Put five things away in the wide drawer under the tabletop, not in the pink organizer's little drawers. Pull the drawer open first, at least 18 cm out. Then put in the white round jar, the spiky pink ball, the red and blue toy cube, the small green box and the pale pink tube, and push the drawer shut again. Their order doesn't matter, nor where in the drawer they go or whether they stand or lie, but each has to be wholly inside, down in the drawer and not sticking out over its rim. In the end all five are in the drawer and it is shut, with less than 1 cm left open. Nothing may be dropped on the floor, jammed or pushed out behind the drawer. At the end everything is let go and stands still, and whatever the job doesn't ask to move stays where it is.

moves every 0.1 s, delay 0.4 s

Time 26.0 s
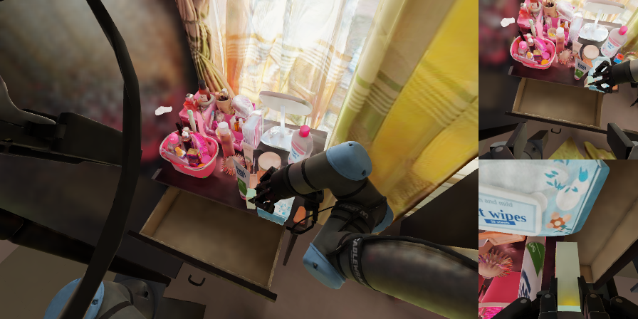C554 R494648321437576515478500403024 L455550289509591541598500480088

R490499486495501495490
R483497473491501491490
R479494463490501487490
R482491458490501486490
R487491461492501487490
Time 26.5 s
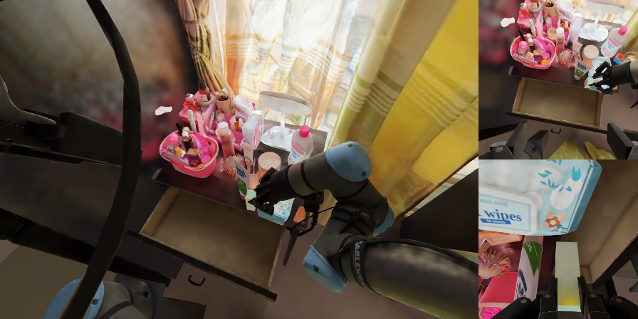C554 R492648317440579512477497403024 L455550289509591541598500480088

R493493473495501491490
R497496488498500496490
R499498497
hold
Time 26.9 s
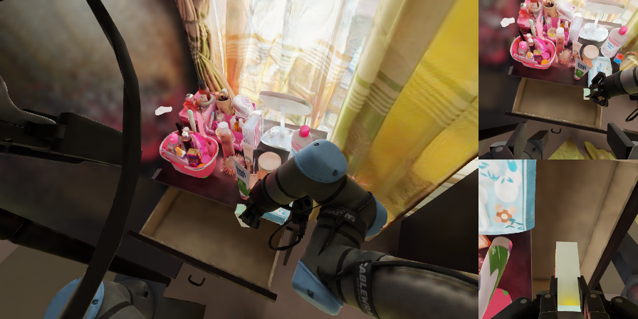C554 R487646303455589502474489404024 L455550289509591541598500480088

hold
hold
R499502501500501499490
R497509501498501496490
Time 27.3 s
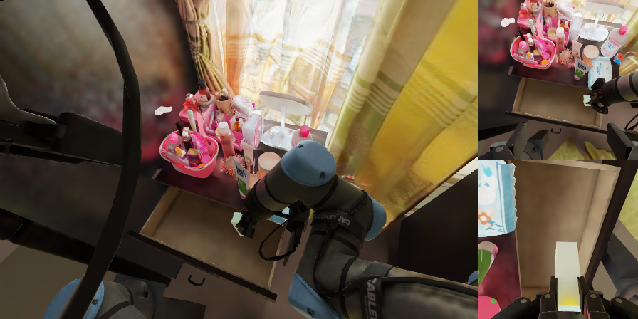C554 R486645301456590501474489404024 L455550289509591541598500480088

R495520502496501491490
R493530502494501486490
R493539501493501481490
R495545500492502478490
R497550499491502475490
R500552497491502473490
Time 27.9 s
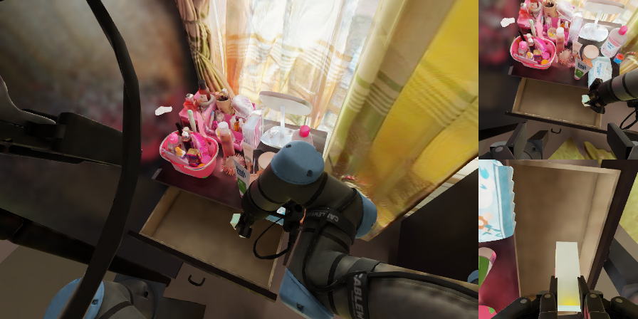C554 R485651302465594498472488405024 L455550289509591541598500480088

R503552495491501470490
R508550493491500469490
R511546492492499469490
R514542491492499470490
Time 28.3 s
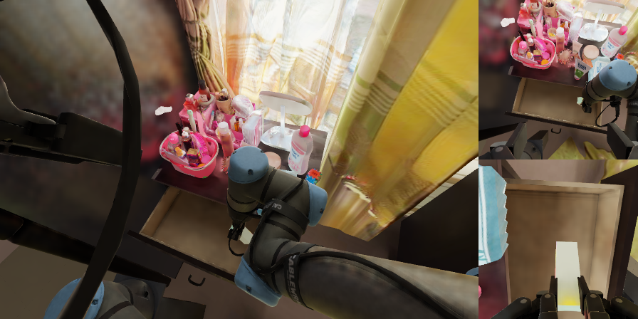C554 R484671301500599486465487407024 L455550289509591541598500480088

R515536490493499471490
R515531491494499472490
R515525492495498474490
R513520493496497477490
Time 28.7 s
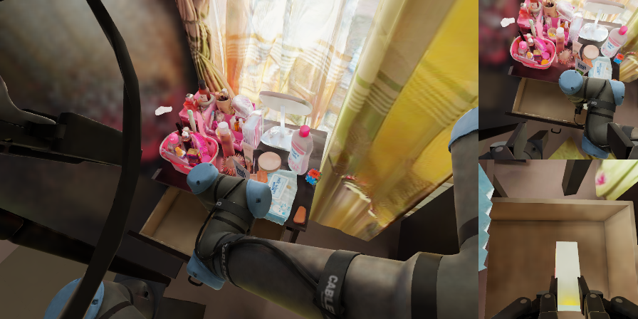C554 R488687298537590476461491408024 L455550289509591541598500480088

R511514494497498482490
R508510496498498487490
R505506498499499492490
R502503499499499496490
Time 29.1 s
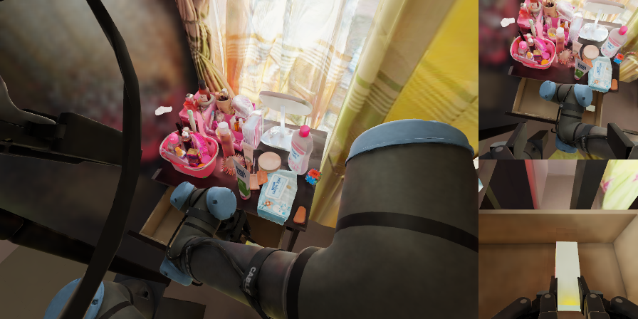C554 R493695295562573472461497408024 L455550289509591541598500480088

hold
hold
hold
hold
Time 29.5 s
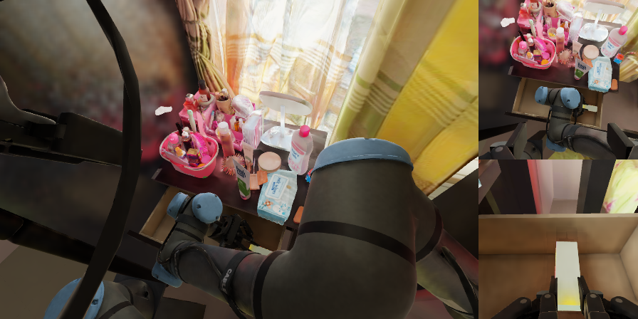C554 R495697294571565472463500407024 L455550289509591541598500480088

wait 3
R500504500
R500507500
R500510500
R500510500
R500509500
R500507500
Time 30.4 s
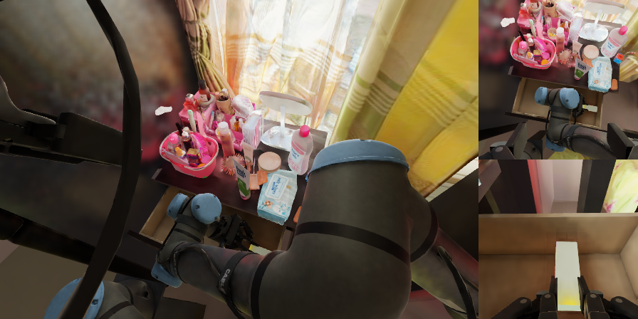C554 R495699294571564472463500407024 L455550289509591541598500480088

R500503500500500500523
R500501500500500500523
R500500500500500500523
R500500500500500500518
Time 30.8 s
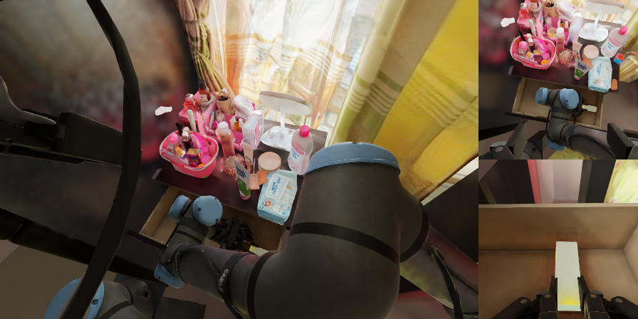C554 R495702294571564472463500407024 L455550289509591541598500480088

R500500500500500500506
hold
hold
hold
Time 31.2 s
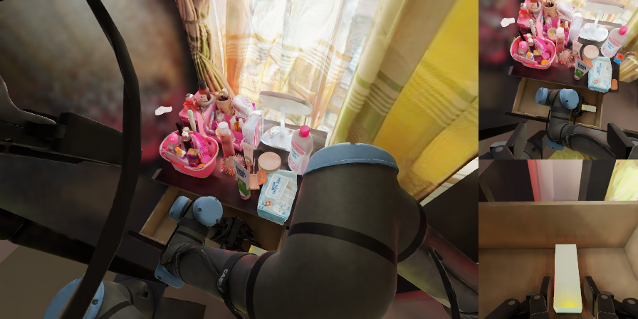C554 R495702294571564471463500407047 L455550289509591541598500480088

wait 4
R500495500
R500491500
R499486500
R499485500
R499485500501500501481
R499486500501500501481
R500490500500500500482
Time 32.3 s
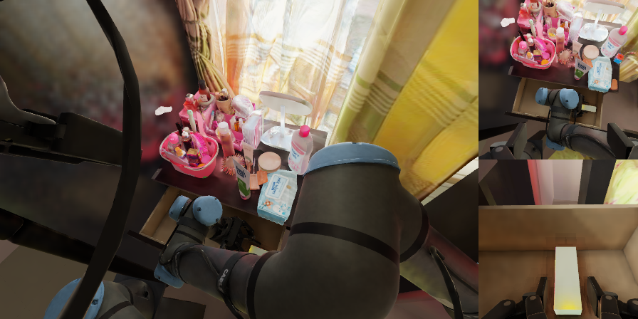C554 R496700294571564471463500407048 L455550289509591541598500480088

R500495500
R499498501
hold
hold
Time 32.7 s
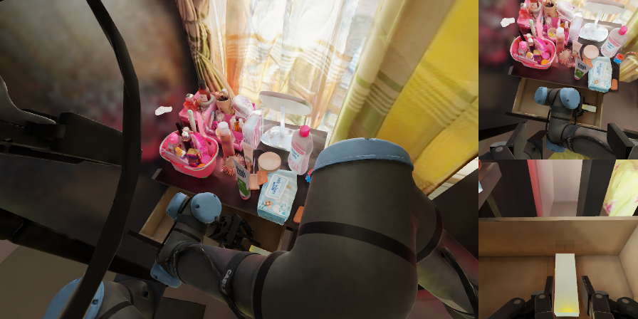C554 R495696294571564472463500407029 L455550289509591541598500480088

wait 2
R476479514508496507500
R430434536522489520500
R411409543528487525500
R441436526518492517500
R483479507505498505500
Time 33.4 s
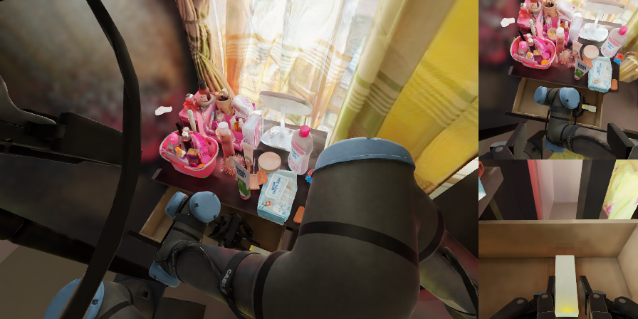C554 R490691297569569477466503406029 L455550289509591541598500480088

hold
hold
hold
hold
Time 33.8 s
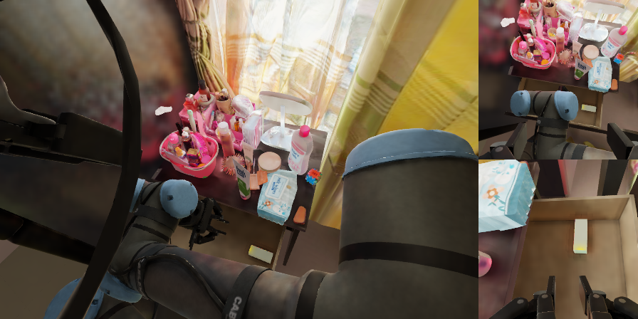C554 R472672306556583499473517405029 L455550289509591541598500480088

R499490519501501502500
R503466567503503507500
R517434626506507513500
R517448599504505510500
R535438608506506510500
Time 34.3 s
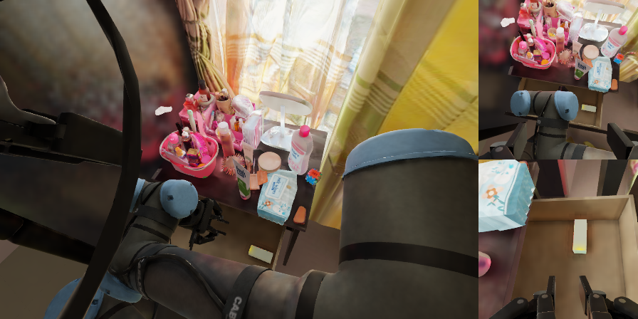C554 R472669310554584499472517406029 L455550289509591541598500480088

R549434606508506508500
R545444592507506507500
R530468549504503503500
R511490517
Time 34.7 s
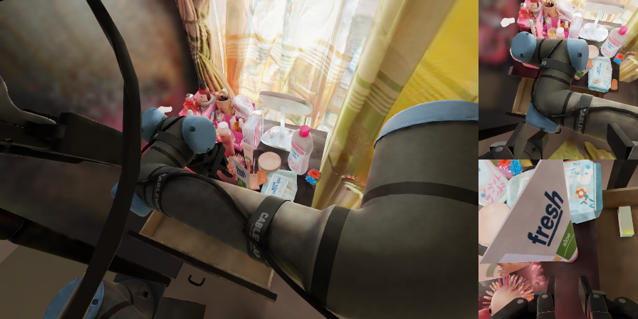C554 R477652342545590500465518408029 L455550289509591541598500480088

R509492513
hold
hold
hold
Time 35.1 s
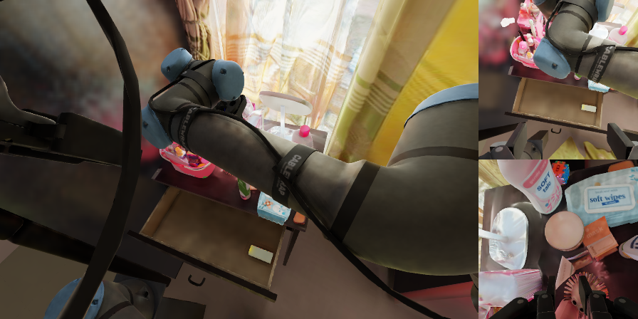C554 R491635370538592504458522412029 L455550289509591541598500480088

hold
R501503500500502503500
R503511499498506510500
R506518498496512518500
R508519498495515523500
R507515497496514522500
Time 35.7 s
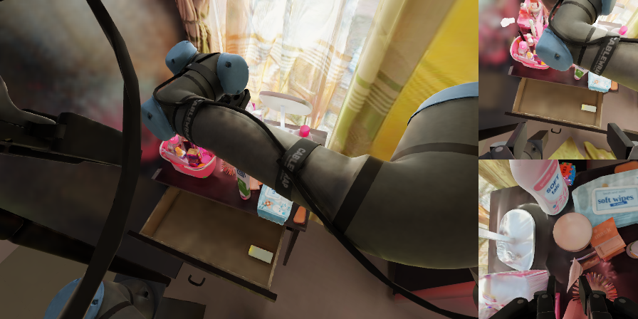C554 R491635370538593504457521412029 L455550289509591541598500480088

R506509498498509516500
R503503499499504507500
hold
hold
